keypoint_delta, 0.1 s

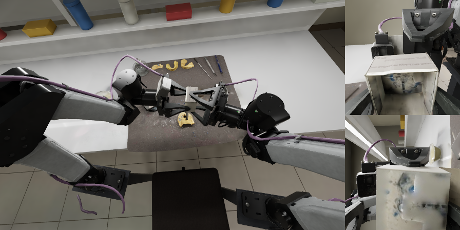R 39 357 206, -92 0 40, 0 100 0, 84. L 21 369 223, 99 0 -12, -12 -1 -99, 58. Camera 557, -6 91 42, 100 7 0

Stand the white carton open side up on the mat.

R504503501499501505502510499 L500500498496500497500500487
